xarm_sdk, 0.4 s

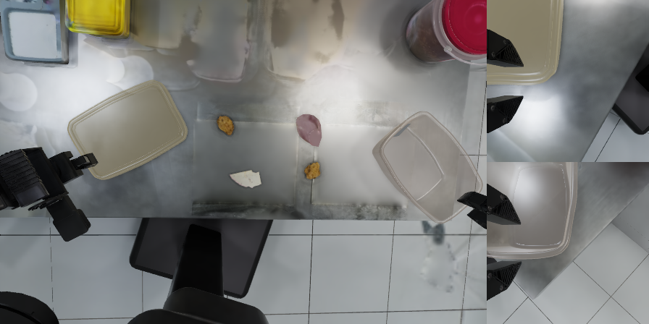R 312 -508 131, 9 15 -98, -48 -86 -18, 47. L 94 369 37, -1 0 -100, -73 68 0, 37. Camera 281 103 865, -6 -11 -99, 34 -94 8
right.set_servo_cartesian([312.3, -507.8, 131.1, -169.9, -0.2, -29.1])
right.set_gripper_position(385)
left.set_servo_cartesian([94.2, 368.7, 37.4, 179.8, -0.2, -133.2])
left.set_gripper_position(308)

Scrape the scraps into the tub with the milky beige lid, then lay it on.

right.set_servo_cartesian([310.8, -510.2, 128.8, -170.0, -0.4, -29.1])
right.set_gripper_position(381)
left.set_servo_cartesian([92.9, 367.8, 29.9, 179.7, -0.2, -133.2])
left.set_gripper_position(295)
